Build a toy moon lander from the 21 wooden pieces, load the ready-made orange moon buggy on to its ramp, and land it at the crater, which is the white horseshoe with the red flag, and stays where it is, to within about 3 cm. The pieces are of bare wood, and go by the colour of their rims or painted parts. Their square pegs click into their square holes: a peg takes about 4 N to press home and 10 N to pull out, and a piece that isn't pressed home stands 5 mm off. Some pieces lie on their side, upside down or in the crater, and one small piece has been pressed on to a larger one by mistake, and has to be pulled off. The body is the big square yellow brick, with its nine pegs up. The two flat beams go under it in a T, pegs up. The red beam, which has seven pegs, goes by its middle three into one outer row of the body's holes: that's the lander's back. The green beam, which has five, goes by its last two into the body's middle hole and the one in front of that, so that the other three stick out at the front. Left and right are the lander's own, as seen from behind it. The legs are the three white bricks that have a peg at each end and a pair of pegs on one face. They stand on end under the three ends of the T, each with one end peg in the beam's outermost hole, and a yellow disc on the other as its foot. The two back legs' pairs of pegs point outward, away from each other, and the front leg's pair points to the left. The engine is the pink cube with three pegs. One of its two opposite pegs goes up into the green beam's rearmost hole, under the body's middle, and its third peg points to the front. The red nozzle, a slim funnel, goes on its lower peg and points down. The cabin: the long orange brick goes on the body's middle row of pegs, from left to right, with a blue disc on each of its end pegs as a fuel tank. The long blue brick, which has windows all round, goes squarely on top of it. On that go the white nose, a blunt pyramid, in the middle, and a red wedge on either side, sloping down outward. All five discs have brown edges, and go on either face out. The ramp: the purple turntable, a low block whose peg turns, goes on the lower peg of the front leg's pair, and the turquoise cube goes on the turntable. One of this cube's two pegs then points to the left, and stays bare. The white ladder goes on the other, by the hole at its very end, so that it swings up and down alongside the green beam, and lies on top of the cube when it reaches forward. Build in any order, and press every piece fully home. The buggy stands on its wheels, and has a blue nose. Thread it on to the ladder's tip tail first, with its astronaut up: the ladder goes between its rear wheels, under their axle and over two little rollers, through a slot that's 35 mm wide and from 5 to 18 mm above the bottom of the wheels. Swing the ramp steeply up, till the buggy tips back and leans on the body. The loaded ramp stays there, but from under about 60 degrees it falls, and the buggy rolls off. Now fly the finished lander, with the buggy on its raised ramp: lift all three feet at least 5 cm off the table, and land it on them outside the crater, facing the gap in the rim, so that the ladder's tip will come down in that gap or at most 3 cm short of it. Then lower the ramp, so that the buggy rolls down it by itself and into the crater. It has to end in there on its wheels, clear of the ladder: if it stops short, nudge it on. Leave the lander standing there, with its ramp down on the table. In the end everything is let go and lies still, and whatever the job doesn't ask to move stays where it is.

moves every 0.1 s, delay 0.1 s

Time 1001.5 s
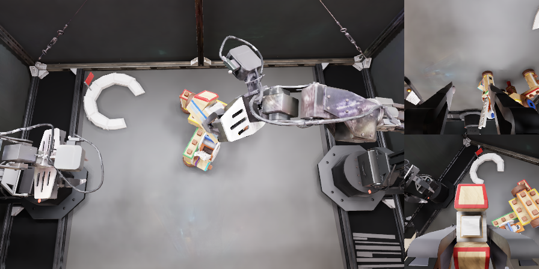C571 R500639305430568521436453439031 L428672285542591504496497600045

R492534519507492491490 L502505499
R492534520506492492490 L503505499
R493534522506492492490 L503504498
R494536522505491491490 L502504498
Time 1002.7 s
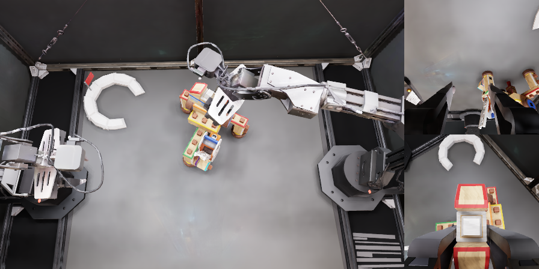C571 R502671330448583522450491414031 L428672285542591504496497600045

R499522509501496497490 L503504499
R497520505500497498490 L502504499
R497520503 L503504498
R497518502499498499490 L503505499
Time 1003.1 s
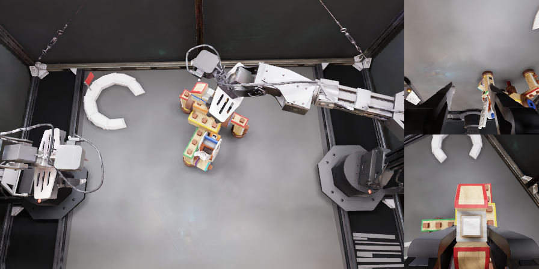C571 R503678334451585521453495412031 L428672285542591504496497600045

R497515503 L502505498
R496513502500499500490 L502504499
R497515502500499499490 L502504498
R496514500 L502504499
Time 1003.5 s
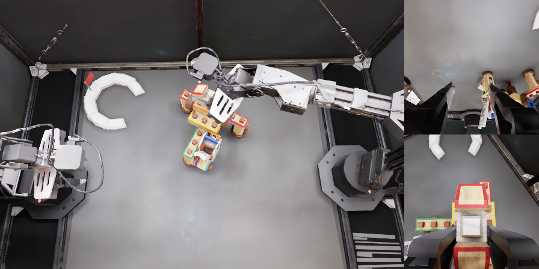C571 R503681335452585521454496411031 L428672285542591504496497600045

R496512502500498499490 L503504498
R497509502 L503503498
R496506500 L503504499
R495506500 L502505498
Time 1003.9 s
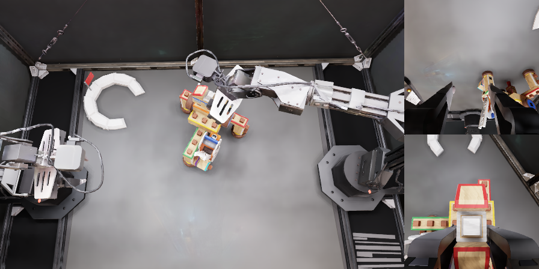C571 R504683336453586521456497410031 L428672285542591504496497600045

R495505500 L502504499
R495504499 L503504499
R496505499 L502505499
R496504499 L503504498
R495504500 L502504499
R495503499 L502504498
R496503500 L502504499
R495505498 L503504499
R496503500 L503504498
R495504500 L502504498
R496505499 L502504499
R495504500 L503504498
R495504498 L502504499
R494506499 L503504498
R494507500499500501490 L503504499
R494510498 L502504498
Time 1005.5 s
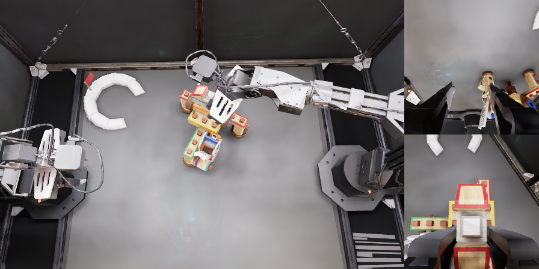C571 R503684336453586521456497410031 L428672285542591504496497600045

R494511497 L502504499
R495513498 L503504498
R495509499 L502504499
R495508499 L503504498
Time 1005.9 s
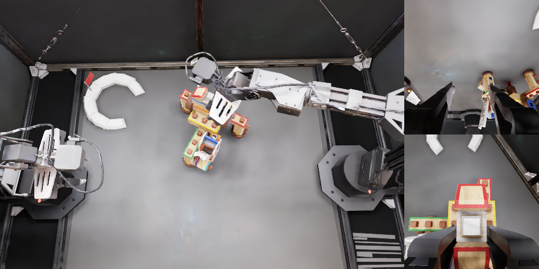C571 R503686336452586521456497410031 L428672285542591504496497600045

R495505499 L502504499
R495505498 L502504499
R495505498 L503504498
R496505498 L503504499
R495503498 L503504498
R495505498 L503505498
R496505499 L503503498
R496504499 L502504499
R495504499 L503504499
R495504500 L503503499
R497503499 L503504499
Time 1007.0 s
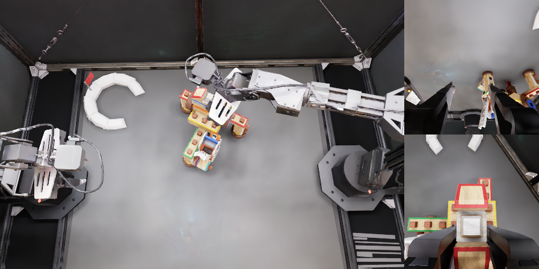C571 R503687336452586521456497410031 L428672285542591504496497600045

R497502498 L502504499
R497503498 L503504498
R497503499 L502504499
R497502499 L502504498
R497502499 L502505499
R497501498 L503504499
R497502498 L503505498
R497501499 L502504498
R497502499 L502504498
R497502498 L502504499
R497499498500500502490 L503504498
R498496498 L502504498
R499500499 L503503498
R498502499 L502504499
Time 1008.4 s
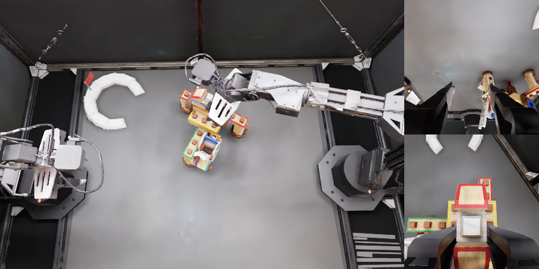C571 R503688336452585521456497410031 L428672285542591504496497600045

R498504499 L502504498
R497506498499500500490 L503505498
R496505497 L502504499
R497506498 L503504498
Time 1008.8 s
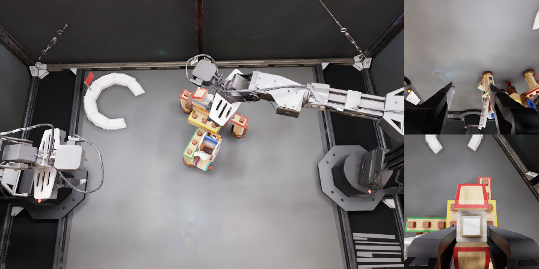C571 R503688336452585521456497410031 L428672285542591504496497600045

R497506498 L502504499
R497505498 L502504498
R497504499 L503504499
R496502499 L502504499
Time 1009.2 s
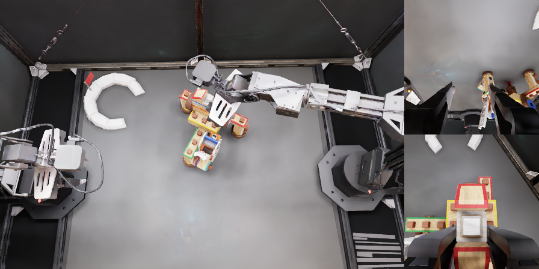C571 R503689336452585521456497410031 L428672285542591504496497600045

R497504498 L502504499
R497503498 L503504499
R497503498 L502504498
R497503499 L503504498
R497503498 L502504499
R497503498 L503504499
R497504498 L502504499
R497504498 L503504499
R496504498 L503504499
R498503498 L503504498
R497502499 L502504498
R497502498 L502504498
R496504498 L502504499
R496505498 L502504498
R495507498 L503504498
R496509497498500501490 L503503498
R504521495496501496490 L502504499
R512534493493501490490 L503503499
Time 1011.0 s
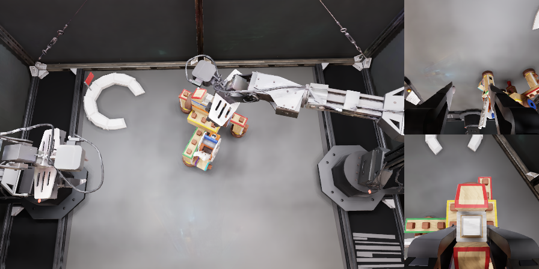C571 R502689336451585521456497410031 L428672285542591504496497600045

R516540489492500487490 L502505498
R520545487491501485490 L503504498
R522546486491501485490 L503504498
R523546487491501484490 L502504499
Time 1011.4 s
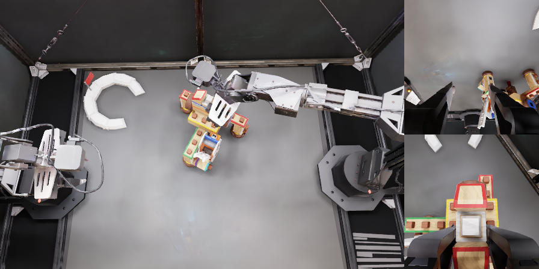C571 R503690336452586520455496411031 L428672285542591504496497600045

R522547485490501485490 L503503499
R521546484490502485490 L502504499
R521546487492501485490 L502504498
R520544489493500485490 L502505498
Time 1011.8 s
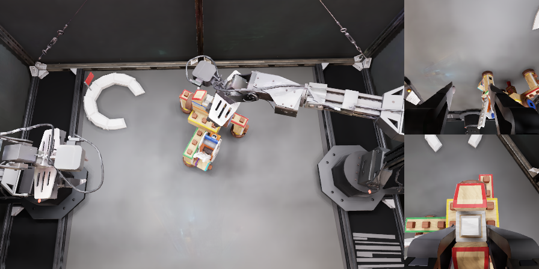C571 R503691336452586519455495411031 L428672285542591504496497600045

R522545490494500484490 L502504498
R525547491494500483490 L502504498
R524547488492500484490 L502505499
R523547485491501484490 L503504499
R512528489495500491490 L502504499
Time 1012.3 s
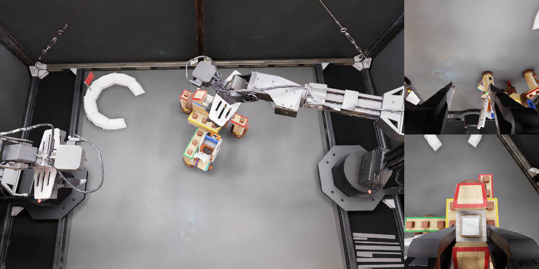C571 R503691336453586520455496411031 L428672285542591504496497600045

R501510493499499497490 L502504498
R498504495500499500490 L503505498
R495496498501499502490 L503504498
R495499497 L503503498
R496500498 L502505499
R496499496 L502504499
R496500497 L502504499
R496499498 L503504499
R496499497 L502504498
R496500496 L503504498
R495499497 L502504498
R496500497 L503505499
R496500496 L503504498
R496500497 L502504499
R496500497 L502504499
R495499496 L503504498
R496500497 L502504499
R496500497 L502504499
R495499496 L502504499
R496500497 L503504499
R496500497 L502505498
R496500496 L502504498
R496499496 L502504499
R496499498 L503504499
R495500496 L503503498
R496498497 L502504498
R496500497 L502504498
R496500497 L502504499
R496501497 L502504498
R496499496 L503503499
R496499497 L502504498
R496500497 L503504499
R496499497 L503504499
R496500497 L502504499
R496500497 L502504498
R497500497 L502505498
R497500497 L503504499
R497500496 L502504498
R497499497 L502504498
R497498497 L502504498
R497499497 L503504499
R497499497 L503504499
R497499496 L502503499
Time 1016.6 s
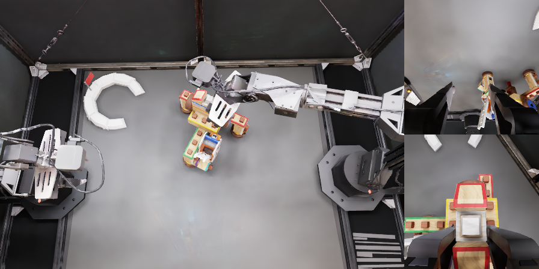C571 R503691336453586520456496410031 L429672285541591504496497600045

R497499497 L502502498
R497499497 L502503499
R495495498501499502490 L502503499
R493492498 L502503498
R494491498500500502490 L502503499
R495490499 L502503499
R495490499 L502502499
R496491499 L502502499
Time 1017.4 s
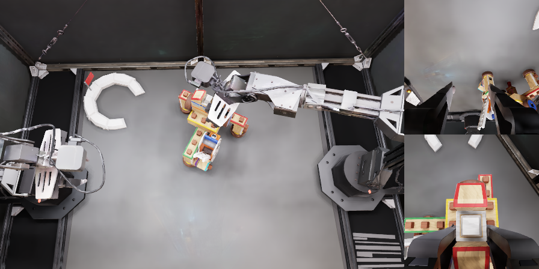C571 R503691336453586520456497410031 L429672285541591504496497600045

R496490499 L502502499
R496491498 L501502498
R496490499
R496491499
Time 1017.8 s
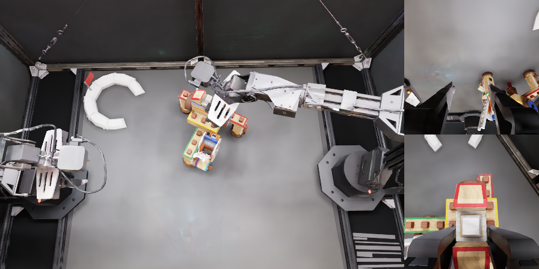C571 R503691336453586520456497410031 L429672285540591504496497600045

R495490498500500503490
R496490499
R496490499 L500502499
R496490498499500503490
R495490498500500503490
R496490499500500503490
R496491498
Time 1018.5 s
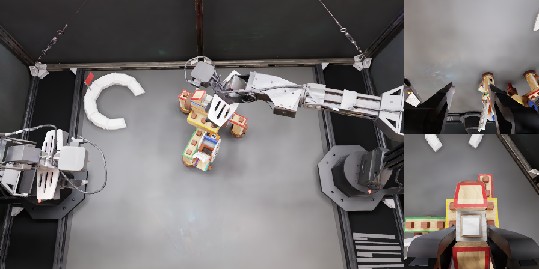C571 R502691336453586520456496410031 L429673285540592504497498600045

R496490499
R496491499
R496491499
R496490500
R497490499
R496491499
R496490500
R496490498
R492485497500500505490
R488481496500500508490
R488478496501500508490
R488477496501500508490
R491475498501501507490
R494474500501501505490
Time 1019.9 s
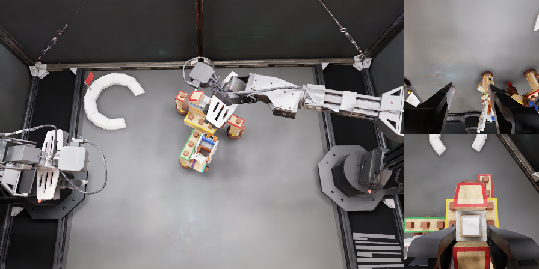C571 R500690334450585519456495410031 L429673285540592503497498600045

R496469502501501505490
R497466502502502504490
R498461501502504505490
R499459501502506505490
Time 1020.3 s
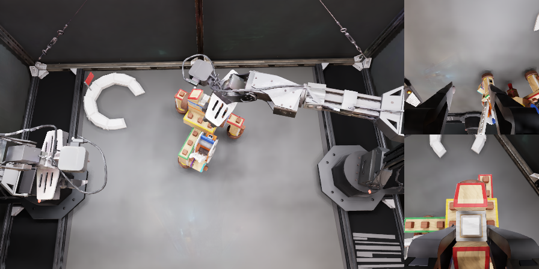C571 R500687335451585520455495411031 L429673285540592503497498600045

R500454500501509505490
R501451500501511506490
R502453500502513505490
R503458501502514503490
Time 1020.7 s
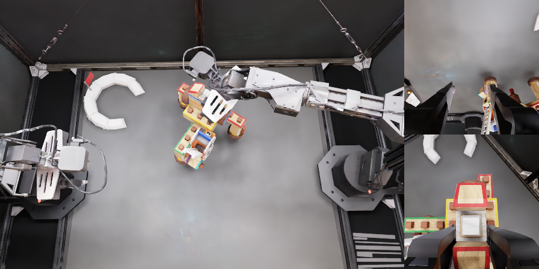C571 R501680335454585525445494417031 L429673285540592503496498600045

R503458501502515504490
R503459501503515504490
R504464502503516503490
R504465503503516503490
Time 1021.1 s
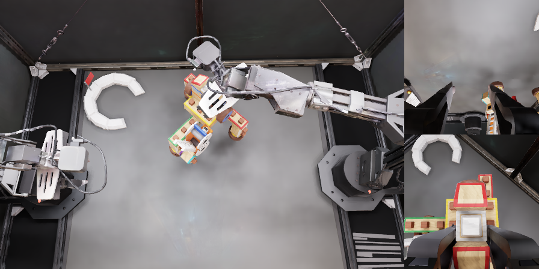C571 R503672335459585533432495427031 L429673285540592503496498600045

R503472502502516503490
R504475503502517503490
R505479503502517503490
R505481503503517503490
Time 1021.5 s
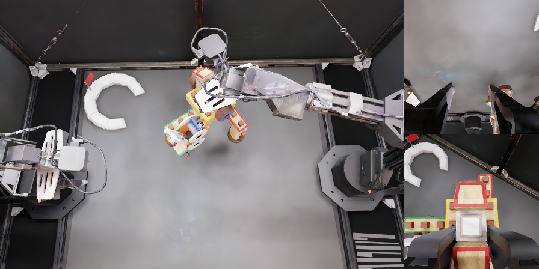C571 R505666335467585542417495444031 L429673285540592503496498600045

R505483504503517503490
R505485504503517502490
R505485503502517502490
R506486503502517502490
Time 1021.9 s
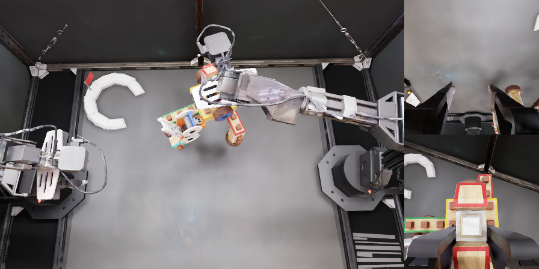C571 R507665336476584548408495462031 L429673285540592503496498600045

R506488504502517503490
R506489504503517503490
R506490504503517503490
R505491503503517502490
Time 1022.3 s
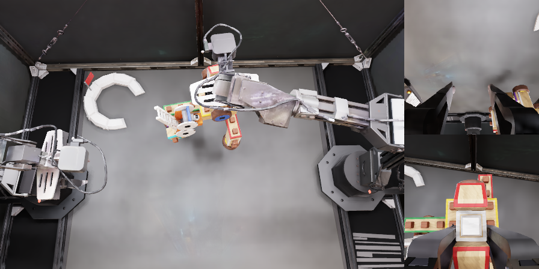C571 R508665336486584552402495481031 L429673285540592503496498600045

R505493503503517502490
R506495504503518502490
R506498504503518502490
R506498503503518503490
